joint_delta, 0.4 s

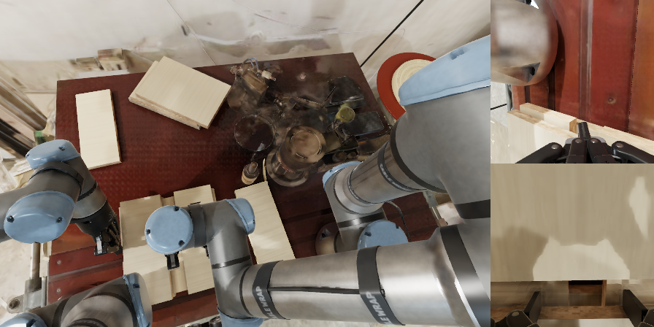R joints 0 -104 -127 -29 90 180, 137 126 38, 1 18 -98, -100 1 0, 88. L joints -83 -79 -144 -84 92 -85, 142 257 52, -59 -4 -81, 81 1 -59, 0. Camera 88 0 747, 31 -18 -93, -23 -97 11

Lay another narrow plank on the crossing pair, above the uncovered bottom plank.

R501503487520500500500 L508502498500498507500
